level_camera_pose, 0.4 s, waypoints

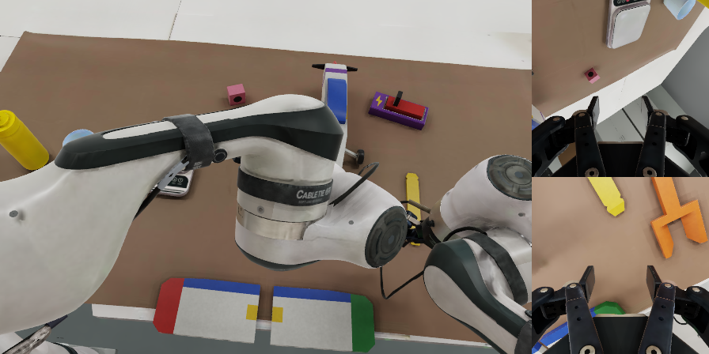R 322 748 254, 2 100 6, 77 2 -63, 60. L -15 574 380, -43 58 69, -83 -56 -5, 51. Camera 856, 2 87 49, 100 -2 0
R581687314502600506577502437060 L496644345457558569417444495051

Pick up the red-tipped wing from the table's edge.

R586686315506600507577500436060 L495652306464544582445419519050
